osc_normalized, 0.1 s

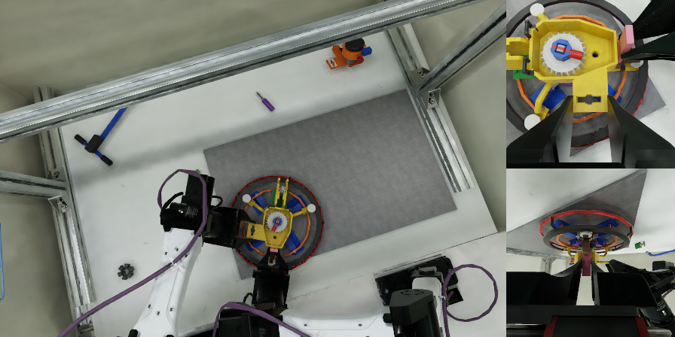R 171 38 103, 45 -20 -87, 41 91 1, 17. L 248 80 102, -18 -40 -90, -90 44 -2, 37. Camera 233 70 956, 18 -5 -98, -28 -96 0

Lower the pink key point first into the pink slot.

[0.000, 0.000, 0.000, 0.000, 0.000, 0.000, 1.00, 0.000, 0.000, 0.000, 0.000, 0.000, 0.000, 1.00]
